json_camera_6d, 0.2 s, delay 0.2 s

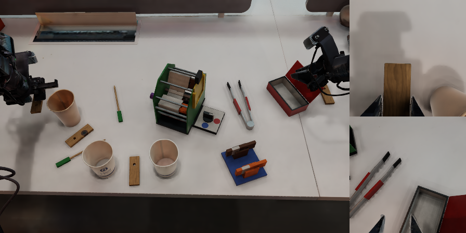R 321 -109 769, -58 0 82, 70 -51 50, 22. L -384 -50 814, -4 22 98, 99 -14 7, 25. Camera 711, -4 -57 -82
{"right": {"position": [0.321, -0.109, 0.769], "rotation": [-0.415, -0.861, -0.293, 0.702, -0.508, 0.499], "gripper": 0.022}, "left": {"position": [-0.384, -0.050, 0.814], "rotation": [-0.154, -0.965, 0.211, 0.987, -0.142, 0.069], "gripper": 0.025}}

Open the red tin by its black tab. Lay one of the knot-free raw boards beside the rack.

{"right": {"position": [0.282, -0.101, 0.766], "rotation": [-0.502, -0.786, -0.362, 0.570, -0.615, 0.544], "gripper": 0.017}, "left": {"position": [-0.367, -0.043, 0.756], "rotation": [-0.151, -0.974, 0.168, 0.988, -0.144, 0.054], "gripper": 0.000}}
